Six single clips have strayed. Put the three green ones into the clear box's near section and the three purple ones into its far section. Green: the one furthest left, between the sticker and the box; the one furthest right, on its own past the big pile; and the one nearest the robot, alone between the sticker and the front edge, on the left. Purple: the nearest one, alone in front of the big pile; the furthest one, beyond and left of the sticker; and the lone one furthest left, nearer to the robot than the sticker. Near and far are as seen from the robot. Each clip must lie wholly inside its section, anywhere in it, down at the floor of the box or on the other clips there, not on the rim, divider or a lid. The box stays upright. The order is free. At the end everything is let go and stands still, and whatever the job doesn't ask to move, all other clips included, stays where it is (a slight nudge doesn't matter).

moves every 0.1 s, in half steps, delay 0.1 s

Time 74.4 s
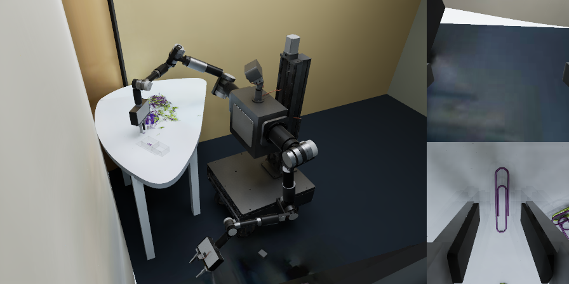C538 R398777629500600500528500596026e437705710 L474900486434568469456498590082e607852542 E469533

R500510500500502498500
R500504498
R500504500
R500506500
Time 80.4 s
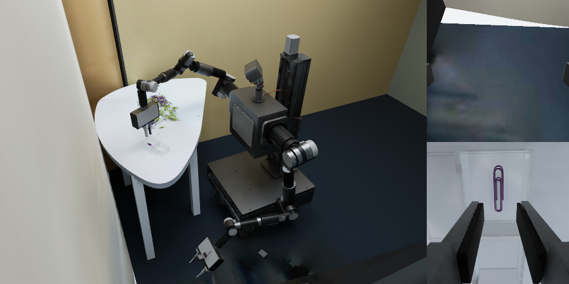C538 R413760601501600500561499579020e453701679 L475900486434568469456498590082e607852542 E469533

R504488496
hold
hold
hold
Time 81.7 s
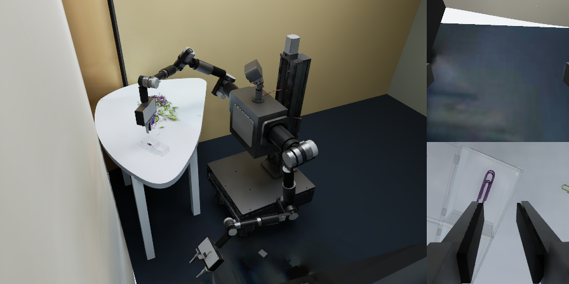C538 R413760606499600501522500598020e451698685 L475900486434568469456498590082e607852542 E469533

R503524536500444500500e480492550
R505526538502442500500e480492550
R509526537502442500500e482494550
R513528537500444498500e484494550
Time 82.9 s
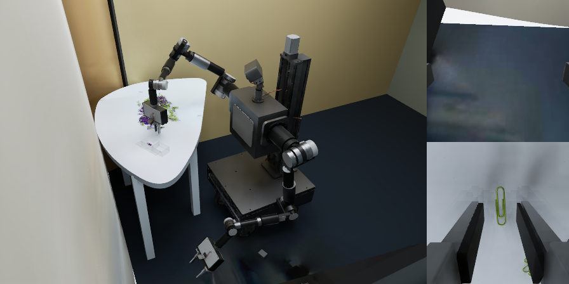C538 R421775626500600500423500564020e443696712 L475900486434568469456498590082e607852542 E469533

R503504506e499500506
hold
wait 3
R500504500500500500506
R500508500500500500506
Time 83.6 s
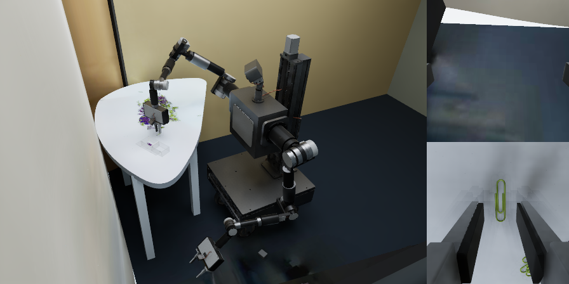C538 R421776627500600500421500561022e442696713 L475900486434568469456498590082e607852542 E469533

R500510500
R500510500
R500508500
R500508500500502500500e486516505
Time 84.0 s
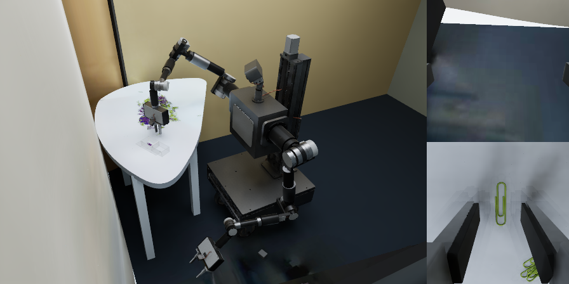C538 R421777627500600500420500561026e442696713 L475900486434568469456498590082e607852542 E469533

R500508502e487518507
R502508502
R500506500
R500506500
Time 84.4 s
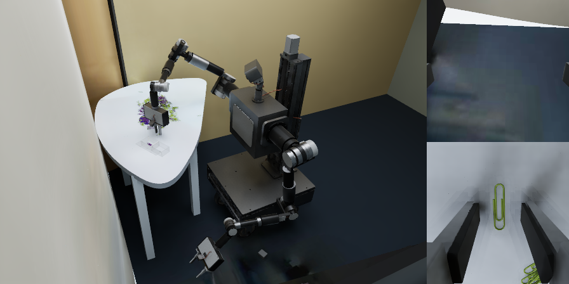C538 R421779627500600500421500561026e440698714 L475900486434568469456498590082e607852542 E469533

R500506500
R500504500
R500504500
R500504500e490514505
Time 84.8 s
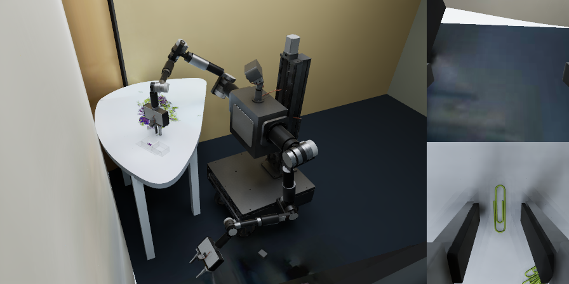C538 R421780627500600500421500561026e440699714 L475900486434568469456498590082e607852542 E469533

R500504500e488516505
R502504500
R500500500
R500500500
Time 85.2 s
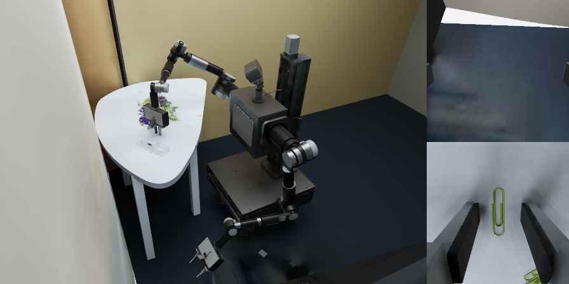C538 R421780627499600500421499561026e439701714 L475900486434568469456498590082e607852542 E469533

hold
hold
R500500500500500500480
R500502500500500500480
hold
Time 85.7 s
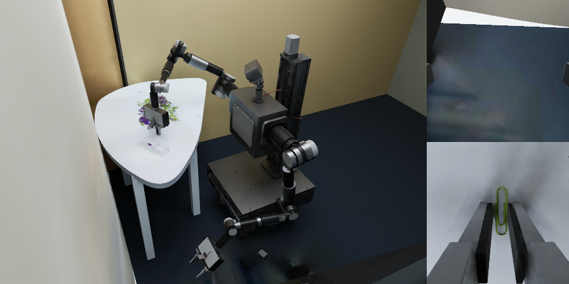C538 R421780627500600500421500561008e439701714 L475900486434568469456498590082e607852542 E469533

hold
R500454500
R500408500
R500434496
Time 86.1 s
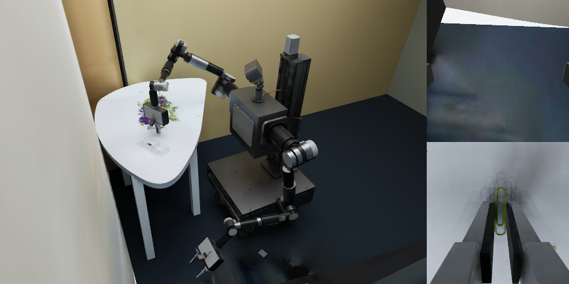C538 R421775628500600501421500562007e439700714 L475900486434568469456498590082e607852542 E469533

R500482496
hold
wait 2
R501502492e503500490
R501500470502500498500e509498461
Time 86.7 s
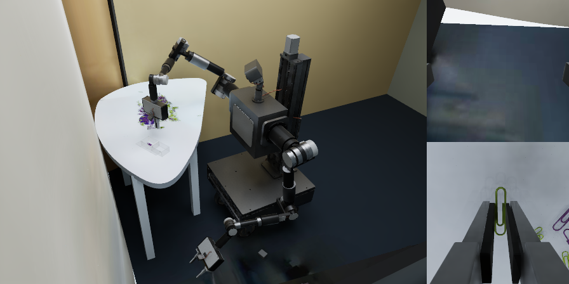C538 R421769627500600500421500562007e442697712 L475900486434568469456498590082e607852542 E469533

R503500442e519498426
R508502415504500498500e533498399
R515502398e545502379
R522500390e553508379
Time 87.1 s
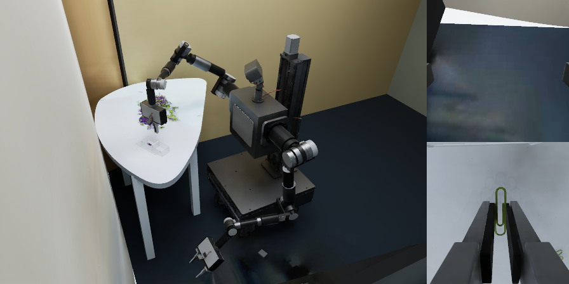C538 R421769613502600501422500562007e447697697 L475900486434568469456498590082e607852542 E469533

R528498391498498502500e558512386
R531498403e557514402
R527496425498496502500e549514425
R520498454e530508459
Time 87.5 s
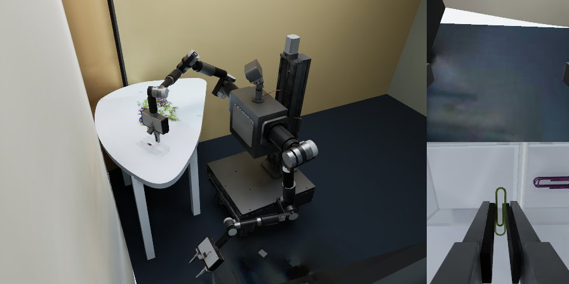C538 R427768592501600500421500561007e457699676 L475900486434568469456498590082e607852542 E469533

R509500483e511502487
R502502496
hold
hold
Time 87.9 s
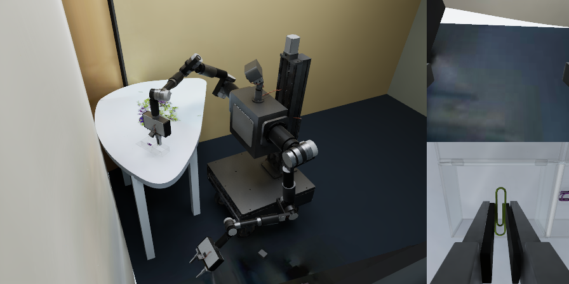C538 R429768588500600500420500560007e461700670 L475900486434568469456498590082e607852542 E469533

hold
R500520500498502502500e493498509
R502556502e481504516
R503562506e479510514
R501534506e488508505
R500508502
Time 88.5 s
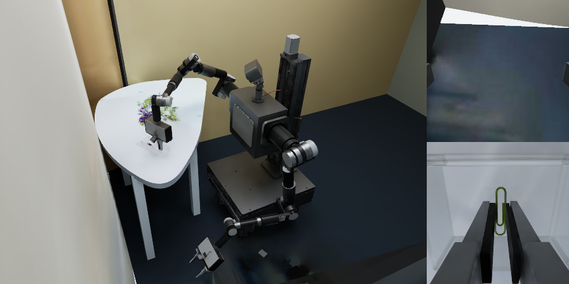C538 R429777588500600500420500560007e458701673 L475900486434568469456498590082e607852542 E469533

hold
hold
hold
R500500500500502500514
R500500500500502500514
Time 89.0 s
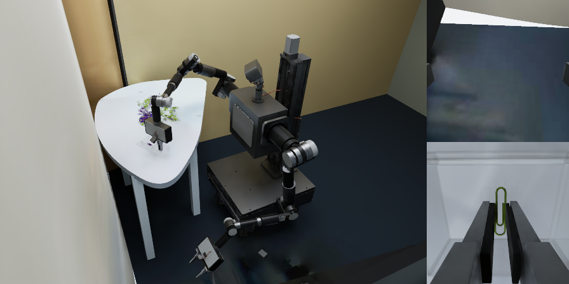C538 R429778588500600500420500561011e458701673 L475900486434568469456498590082e607852542 E469533

hold
hold
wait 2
R500452500
R500406500
